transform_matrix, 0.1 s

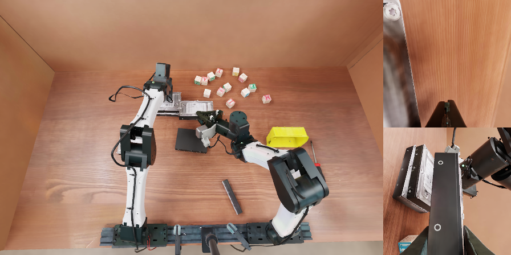R 435 22 136, 57 79 -23, 38 -1 92, 25. L 624 169 44, 55 -2 -84, 83 -4 55, 0. Camera 74 56 881, 38 0 -92, -1 -100 0
right matrix: -0.731 0.381 0.566 0.435 0.609 -0.009 0.793 0.022 0.307 0.924 -0.226 0.136; gripper: 0.025
left matrix: 0.042 0.834 0.550 0.624 0.999 -0.038 -0.018 0.169 0.006 0.550 -0.835 0.044; gripper: 0.000

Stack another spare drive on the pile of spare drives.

right gripper: 0.000
left matrix: 0.044 0.844 0.535 0.609 0.999 -0.041 -0.017 0.169 0.008 0.535 -0.845 0.050
